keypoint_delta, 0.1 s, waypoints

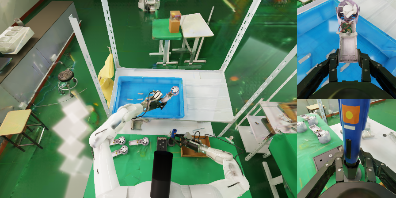R 211 1210 576, -75 37 55, 59 0 81, 34. L 123 945 746, 60 51 61, 68 7 -73, 40. Camera 1335, 0 78 63, 100 -1 0

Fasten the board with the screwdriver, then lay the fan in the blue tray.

R500510501518500525477500470 L518539525461502537515507476
